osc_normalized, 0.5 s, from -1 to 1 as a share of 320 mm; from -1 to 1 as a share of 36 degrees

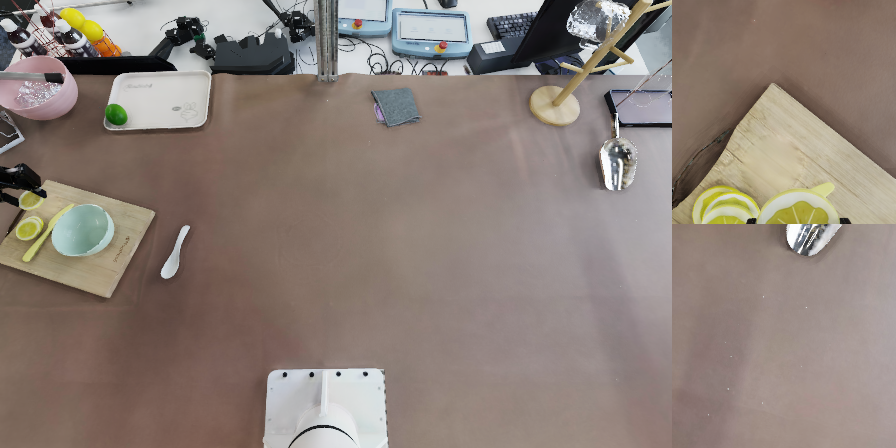R 343 -840 256, 2 -6 -100, 25 -97 7, 88. L 516 718 102, 0 0 -100, 37 -93 0, 58. Camera 182 -19 795, 35 -1 -94, -1 -100 0

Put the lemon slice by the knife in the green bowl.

[0.000, 0.000, 0.000, 0.000, 0.000, 0.000, -1.00, 0.002, 0.001, -0.003, 0.000, 0.000, 0.000, -0.04]
